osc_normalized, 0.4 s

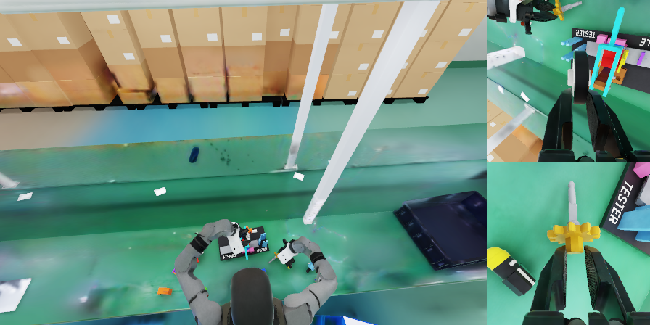R 267 -175 41, 7 49 -87, 80 49 34, 16. L 301 9 242, 15 -48 -87, -12 86 -50, 12. Camera -47 25 1129, 66 -4 -75, -7 -100 -1

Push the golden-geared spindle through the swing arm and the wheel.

[0.061, 0.051, 0.282, 0.162, -0.226, 0.043, 1.00, 0.043, -0.034, -0.130, 0.349, 0.032, -0.040, 1.00]
